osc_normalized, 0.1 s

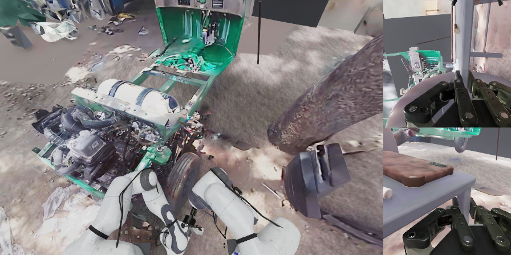R 439 -308 176, 99 9 -12, 10 -99 8, 22. L 317 -67 229, 88 -47 2, 4 3 -100, 13. Camera -40 -45 1427, 64 0 -76, -3 -100 -3

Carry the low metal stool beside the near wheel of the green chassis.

[0.003, 0.018, -0.013, 0.001, 0.000, 0.009, 1.00, -0.008, 0.011, -0.013, -0.001, 0.002, 0.009, 1.00]
